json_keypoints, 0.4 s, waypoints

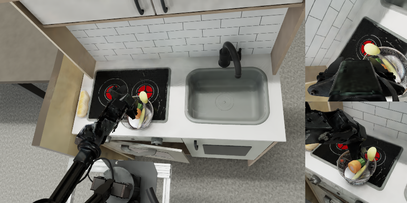R 241 -20 121, 69 -1 -72, -61 -54 -58, 46. Camera -9 -250 737, 35 23 -91, 6 -97 -23
{"arm": {"points": [158.0, -18.5, 207.8, 261.4, -2.4, 140.5, 221.1, -37.6, 102.3]}}

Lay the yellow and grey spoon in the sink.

{"arm": {"points": [199.3, -35.2, 218.3, 274.4, -9.9, 122.2, 239.1, -62.9, 103.6]}}
